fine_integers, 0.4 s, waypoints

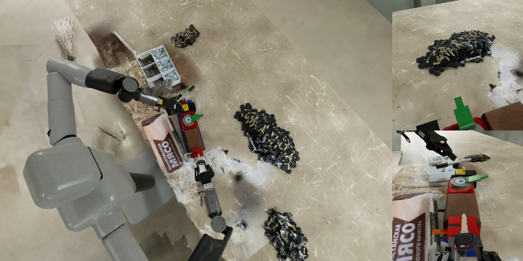R 399 -167 152, 31 92 -25, 94 -33 -2, 26. L 466 92 184, 60 -55 -58, -60 -79 12, 0. Camera 336 -203 1046, 15 20 -97, 83 -56 1
39881,-16677,15178,-16700,-11621,-12740,2559,46612,9176,18361,23826,-7279,11510,0

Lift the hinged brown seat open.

39883,-16676,15189,-16693,-11643,-12744,0,39644,2359,12917,19143,-10402,12821,0
